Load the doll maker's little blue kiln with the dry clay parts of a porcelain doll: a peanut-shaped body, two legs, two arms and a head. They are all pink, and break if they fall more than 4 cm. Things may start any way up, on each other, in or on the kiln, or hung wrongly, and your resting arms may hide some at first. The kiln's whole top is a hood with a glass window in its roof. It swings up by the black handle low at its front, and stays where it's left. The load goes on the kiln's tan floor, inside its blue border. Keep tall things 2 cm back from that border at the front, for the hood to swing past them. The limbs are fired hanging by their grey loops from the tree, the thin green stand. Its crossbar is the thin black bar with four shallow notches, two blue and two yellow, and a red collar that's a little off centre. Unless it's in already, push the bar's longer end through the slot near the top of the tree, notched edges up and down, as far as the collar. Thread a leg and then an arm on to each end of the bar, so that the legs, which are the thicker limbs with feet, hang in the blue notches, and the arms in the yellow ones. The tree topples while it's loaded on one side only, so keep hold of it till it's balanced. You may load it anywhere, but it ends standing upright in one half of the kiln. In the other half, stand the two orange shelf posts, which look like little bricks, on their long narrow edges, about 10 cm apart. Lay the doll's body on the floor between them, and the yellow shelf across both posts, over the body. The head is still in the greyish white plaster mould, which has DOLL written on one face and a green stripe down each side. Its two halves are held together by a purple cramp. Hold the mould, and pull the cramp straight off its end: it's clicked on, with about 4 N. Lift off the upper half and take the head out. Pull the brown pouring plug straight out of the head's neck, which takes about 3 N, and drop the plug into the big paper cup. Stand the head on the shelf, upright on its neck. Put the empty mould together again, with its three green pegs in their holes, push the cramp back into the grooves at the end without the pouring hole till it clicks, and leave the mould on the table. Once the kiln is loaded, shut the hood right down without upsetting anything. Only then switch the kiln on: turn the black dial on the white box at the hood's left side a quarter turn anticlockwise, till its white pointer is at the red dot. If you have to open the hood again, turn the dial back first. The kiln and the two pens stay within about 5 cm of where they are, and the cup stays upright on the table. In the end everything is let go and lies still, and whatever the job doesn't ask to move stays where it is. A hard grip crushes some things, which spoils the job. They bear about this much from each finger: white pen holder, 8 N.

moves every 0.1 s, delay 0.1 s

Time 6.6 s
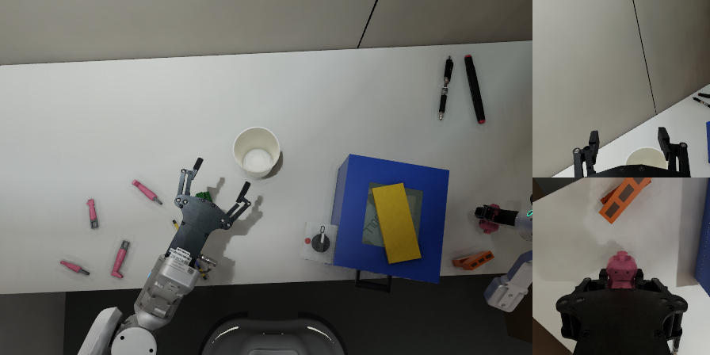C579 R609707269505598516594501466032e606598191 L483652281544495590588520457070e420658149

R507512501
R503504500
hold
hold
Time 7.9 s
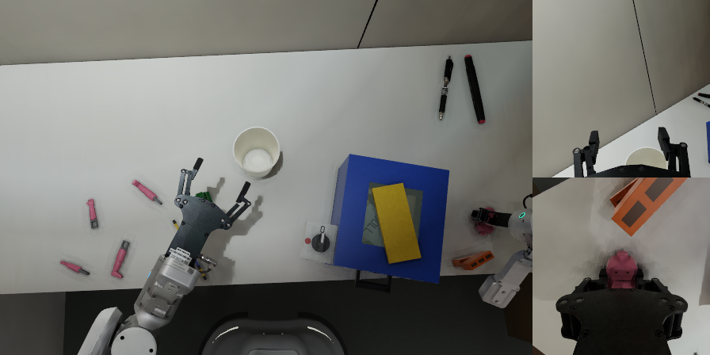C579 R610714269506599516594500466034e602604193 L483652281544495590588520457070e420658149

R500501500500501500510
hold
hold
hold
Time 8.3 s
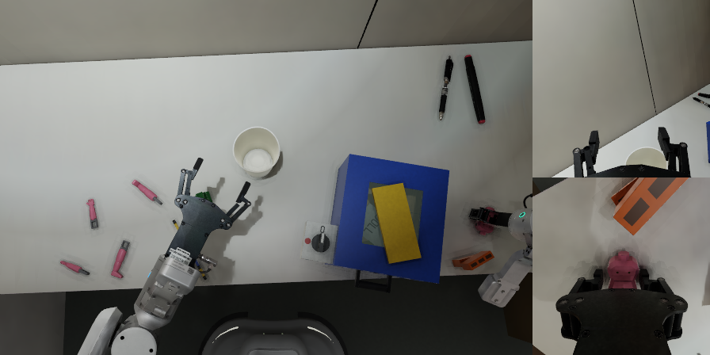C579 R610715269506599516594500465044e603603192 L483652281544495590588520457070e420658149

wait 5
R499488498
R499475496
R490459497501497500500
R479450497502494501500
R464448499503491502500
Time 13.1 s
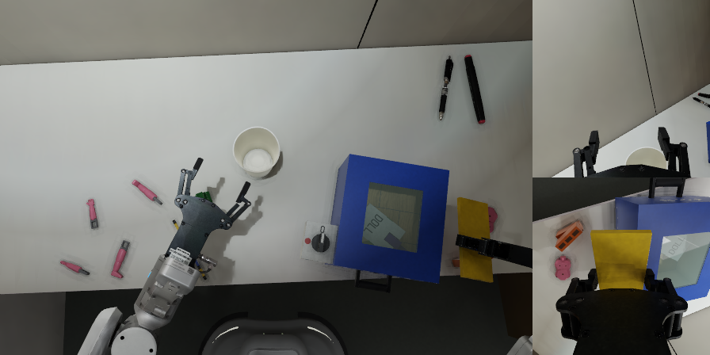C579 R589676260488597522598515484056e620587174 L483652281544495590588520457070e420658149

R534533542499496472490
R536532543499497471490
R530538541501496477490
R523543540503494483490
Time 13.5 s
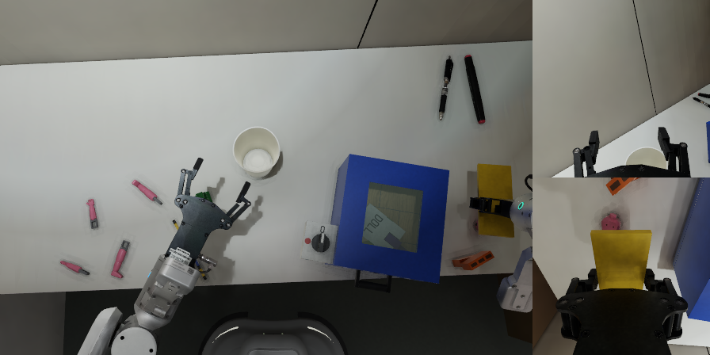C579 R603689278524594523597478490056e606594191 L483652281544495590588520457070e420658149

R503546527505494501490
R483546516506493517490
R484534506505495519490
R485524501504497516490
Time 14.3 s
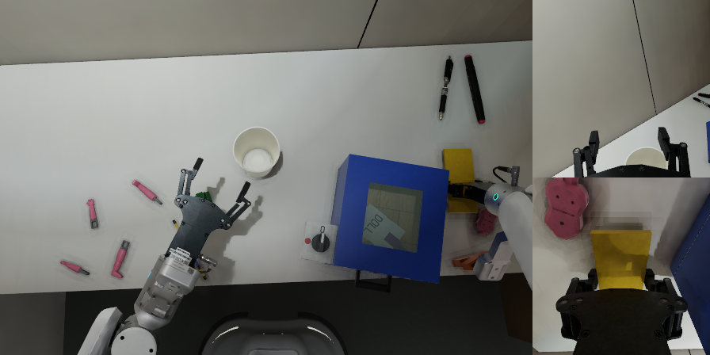C579 R597709286500594534600501500056e598606196 L483652281544495590588520457070e420658149

hold
R501499501
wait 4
R500502501502500499490
R500505501
R499509500503500500490
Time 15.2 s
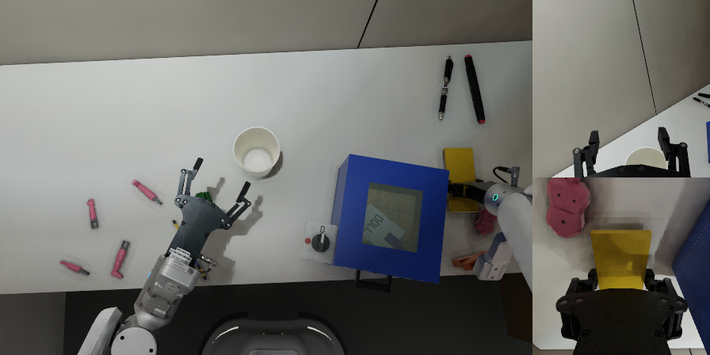C579 R597710286501594535600499500056e598606196 L483652281544495590588520457070e420658149

R499512500505499500490
R499512498504499500490
R499510498
R499506499501500500514
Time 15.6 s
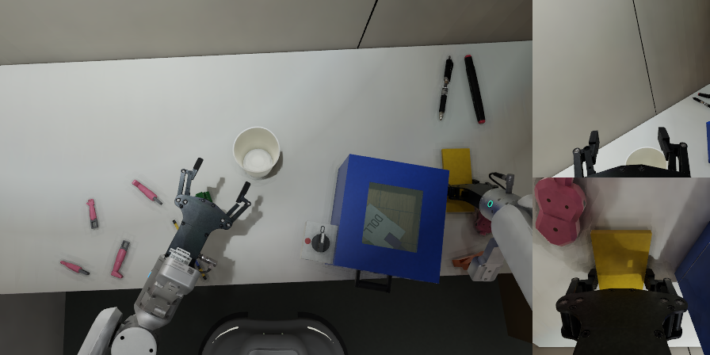C579 R597713287500592540600500501056e599608195 L483652281544495590588520457070e420658149

R499503499501500499513
R499502499500500500509
hold
hold
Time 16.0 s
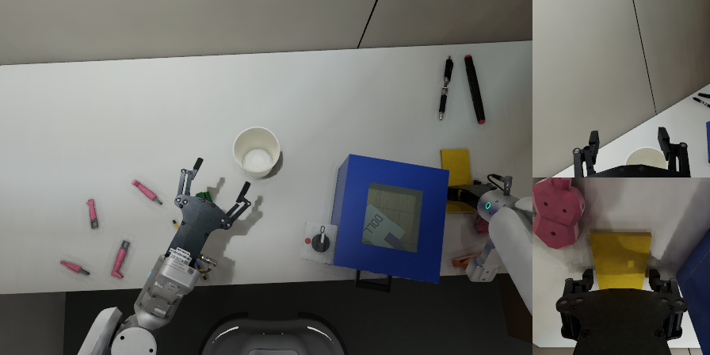C579 R598714287501591541600499500067e599608194 L483652281544495590588520457070e420658149

R498502498
R498501499
hold
hold
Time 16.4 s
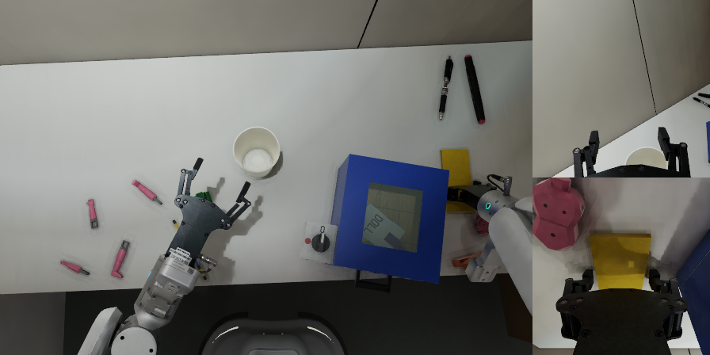C579 R597714287501591541600499501067e601607193 L483652281544495590588520457070e420658149

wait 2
R500487494
R500475489
R499468489500505512500
R498469488499509523500
R503478491498512527500
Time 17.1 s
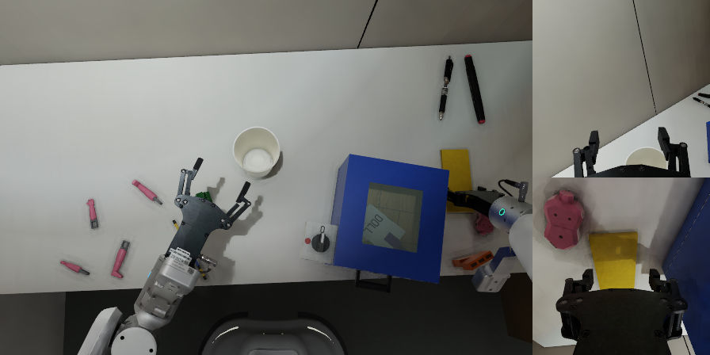C579 R596704281488591540599516494067e607603189 L483652281544495590588520457070e420658149

R503486495497513528500
R505491495497514528500
R506493495497514528500
R506494494497515527500
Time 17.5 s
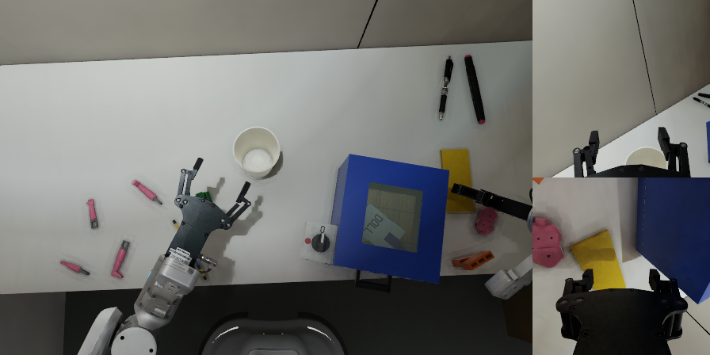C579 R596698279457581541580555475067e611605185 L483652281544495590588520457070e420658149

R505494494498516527500
R503493493498516527500
R506495492497516526500
R504494493497517526500
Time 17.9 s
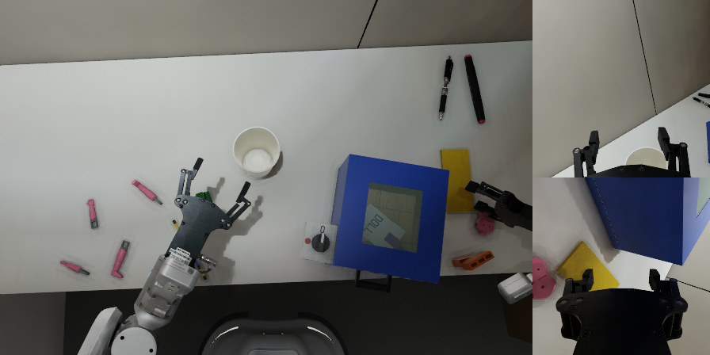C579 R596694278439560551543580458067e612612181 L483652281544495590588520457070e420658149

R504495493497518526500
R503495491497518525500
R502496491496519525500
R502495491496520524500
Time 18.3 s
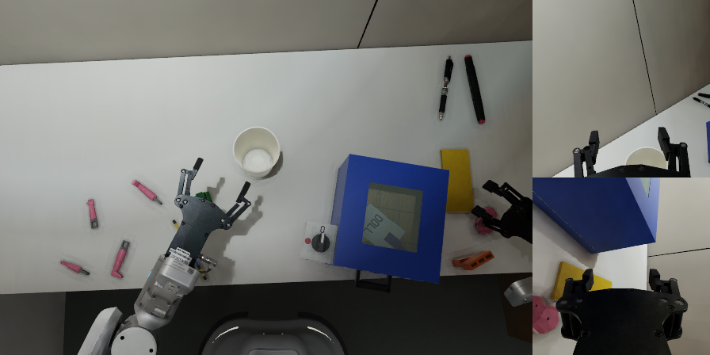C579 R597689276436537567496586449067e615617174 L483652281544495590588520457070e420658149

R502495490495520523500
R501494490495520523500
R500494491494520523500
R499494491494521522500
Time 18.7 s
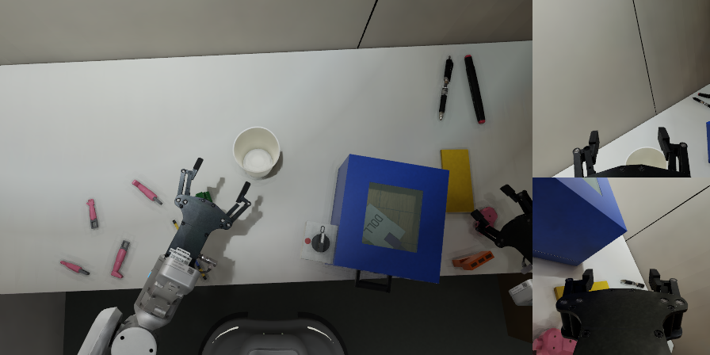C579 R599686274450522584452573452067e622615163 L483652281544495590588520457070e420658149

R499493491493522521500e512493474
R498492491492522521500e511492476
R499491491492522521500
R498492491491522520500
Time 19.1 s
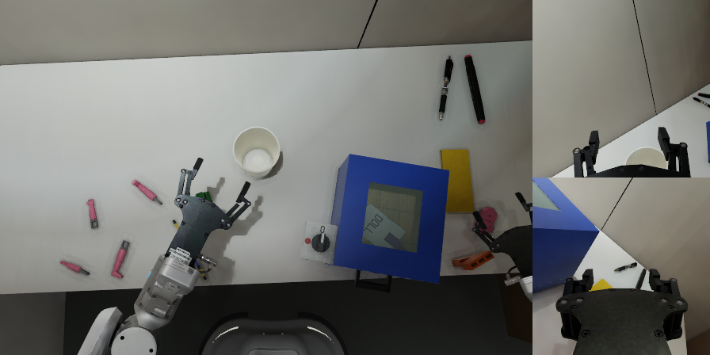C579 R600683272475521595419548468067e626612155 L483652281544495590588520457070e420658149

R498491492490523519500
R498490492489522519500
R497489493488522519500
R498488494488522517500
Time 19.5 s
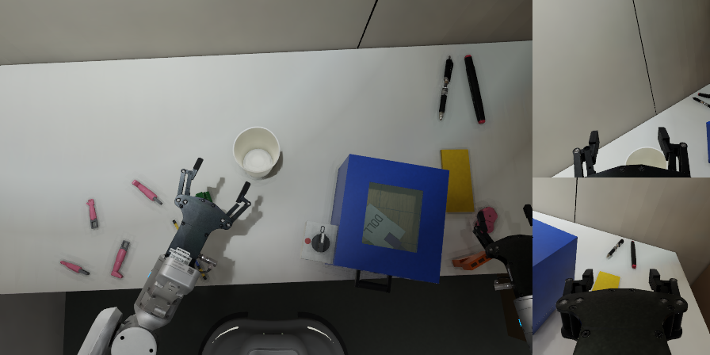C579 R602681268502535594402519495067e628608151 L483652281544495590588520457070e420658149

R496486496489520516500
R498488497492515513500
R498489499495511509500
R491492490498502499495
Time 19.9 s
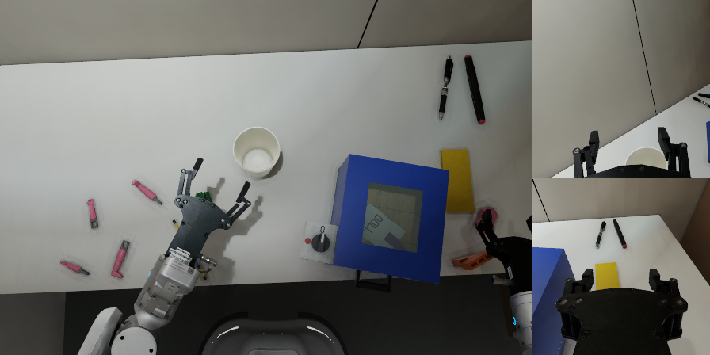C579 R602677266517549585402501519067e629605150 L483652281544495590588520457070e420658149

R481491482502492490495
R470494464502486481486
R463494453502483476488
R457496449502481476484
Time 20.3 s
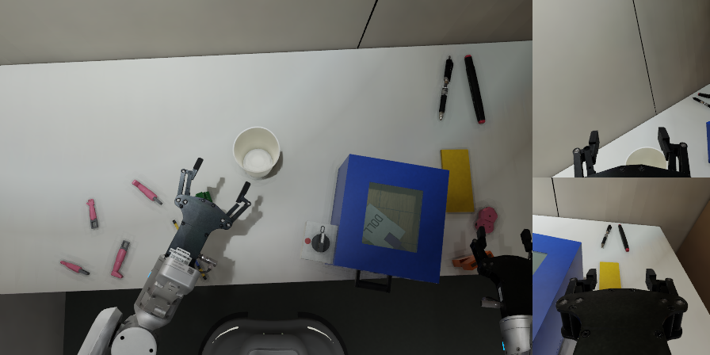C579 R590672255512541591403526502053e630603147 L483652281544495590588520457070e420658149

R460496450503481475489
R461505457502481475489
R462513463502481476493
R464525473503481475491
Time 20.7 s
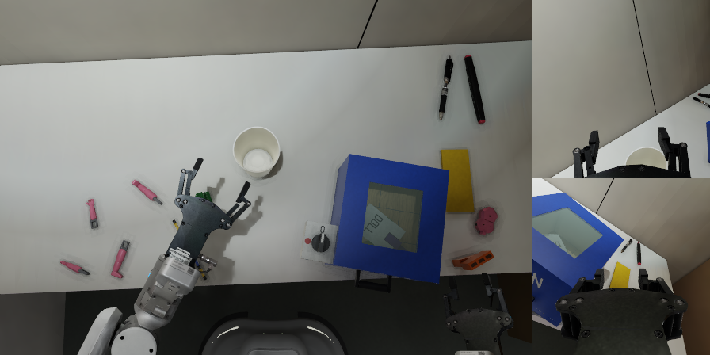C579 R575671238500531595424561479039e630604145 L483652281544495590588520457070e420658149

R464535480502482475493
R467545489502482475494
R467550495503481475500e486538513
R469552498503482475500e484538513
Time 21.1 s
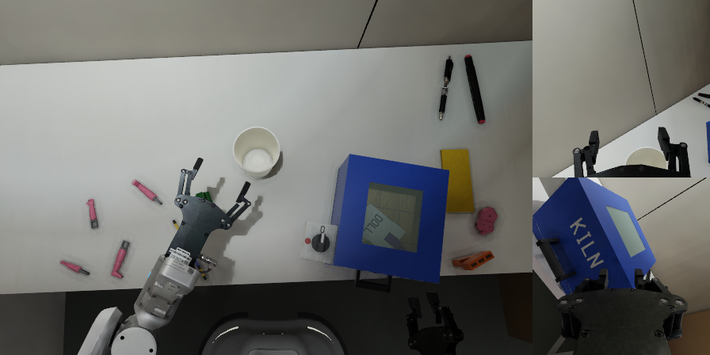C579 R560687233484529594460586467031e626614150 L483652281544495590588520457070e420658149

R471552498503483476500
R477540499502486482500
R484528500502490487500
R492513501502495493500
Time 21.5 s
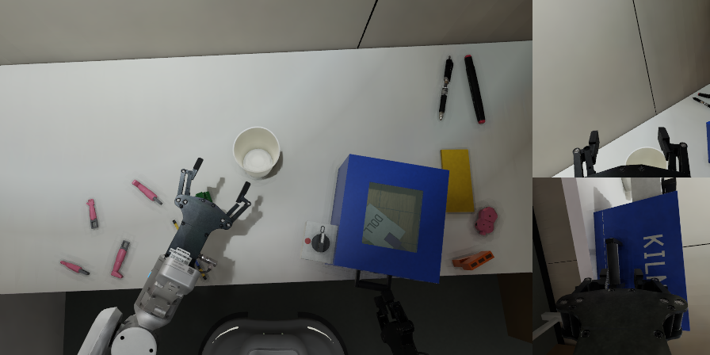C579 R551704233473530591492594467031e621624155 L483652281544495590588520457070e420658149

R497504500
hold
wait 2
R496502507500500500495
R494505516500500500495
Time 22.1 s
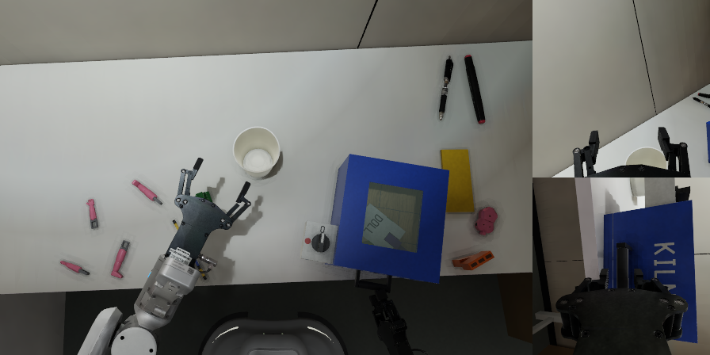C579 R550705233473531591494594467029e619626157 L483652281544495590588520457070e420658149

R494505519500500500493
R494503518
R496501511500500501488
R498500505500501501490
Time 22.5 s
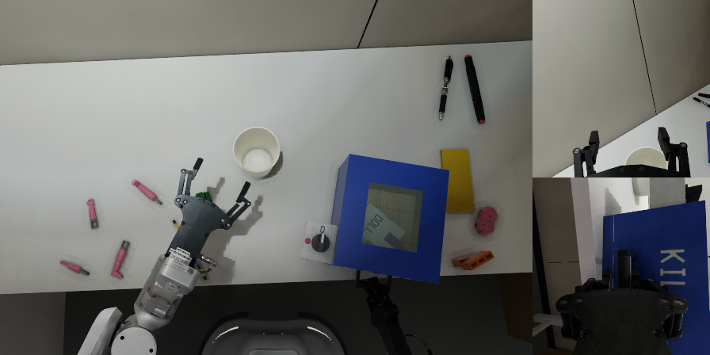C579 R547707239473531591494594466020e617628159 L483652281544495590588520457070e420658149

R500500501500501500494
hold
hold
hold
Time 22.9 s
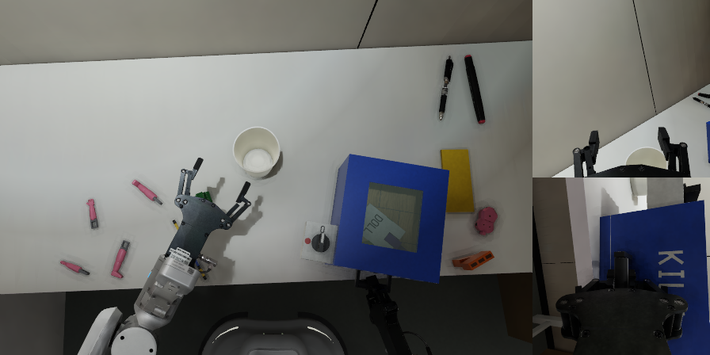C579 R547707240473531591494594467015e618627159 L483652281544495590588520457070e420658149

R501488501496499501500
R501475502492499502500
R502456509490499503500
R503446516489499504500
R504441525490499504500
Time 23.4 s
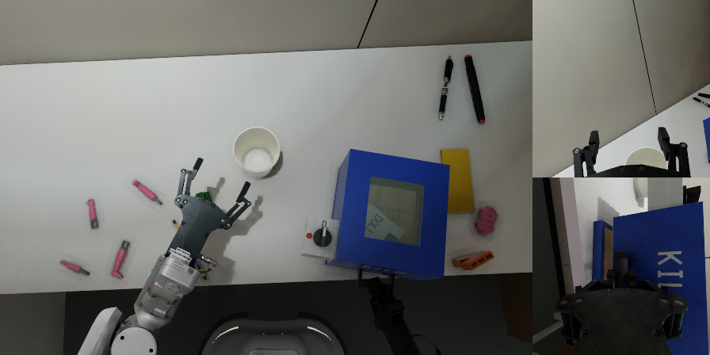C579 R548696240470547583492585448015e623617158 L483652281544495590588520457070e420658149

R505442530490499504500
R506443536491500504500
R507445539492500503500
R508450543492499503500
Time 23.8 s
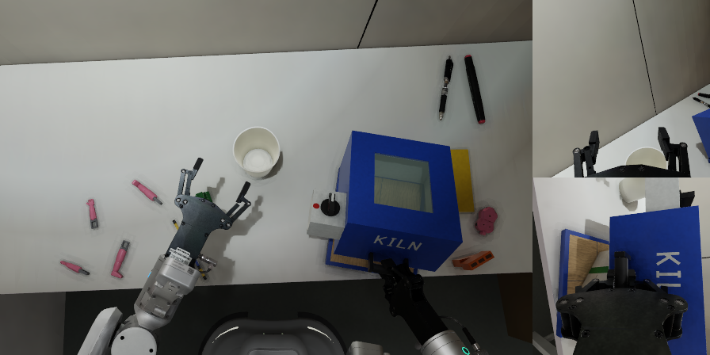C579 R549679249467562571489572431015e627605157 L483652281544495590588520457070e420658149

R509453546491499504500
R511457550491500504500
R511462552490500504500e488502530
R511469552489500503500e483504537
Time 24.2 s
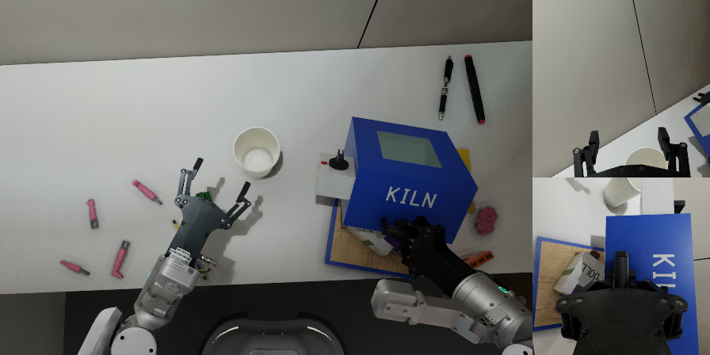C579 R552664266461573557487557419015e624602166 L483652281544495590588520457070e420658149

R510475553489501504500
R510482552489501504500
R510487552489501504500
R509491543491501503500
